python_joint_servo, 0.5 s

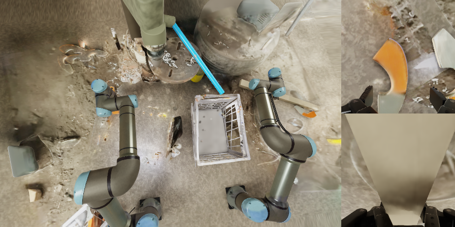R joints -104 -156 -41 -87 49 111, 710 -806 20, -33 -59 -74, 88 -48 0, 50. L joints 93 -44 64 -111 -91 53, 763 481 65, 0 0 -100, 75 66 0, 88. Camera 425 181 1113, 20 -8 -98, -11 -99 6
right.servo_j([-1.815, -2.715, -0.721, -1.520, 0.853, 1.930])
right.gripper.move(0.050)
left.servo_j([1.630, -0.765, 1.122, -1.932, -1.585, 0.918])
left.gripper.move(0.088)

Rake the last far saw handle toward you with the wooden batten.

right.servo_j([-1.812, -2.693, -0.781, -1.429, 0.833, 1.852])
right.gripper.move(0.009)
